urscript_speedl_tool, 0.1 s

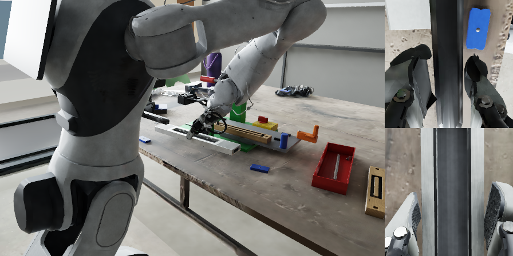R 8 394 965, -49 77 42, 63 -2 77, 60. L -183 345 1070, 32 91 -27, -65 0 -76, 28. Camera 445, 0 36 93, 100 0 0

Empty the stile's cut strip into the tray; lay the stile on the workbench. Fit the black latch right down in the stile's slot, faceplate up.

speedl(in_tool([-0.026, -0.006, 0.067, 0.01, 0.02, 0.02]), a=5) # right
rq_move(215) # right
speedl(in_tool([0.000, 0.000, 0.000, 0.00, 0.00, 0.00]), a=5) # left
rq_move(255) # left
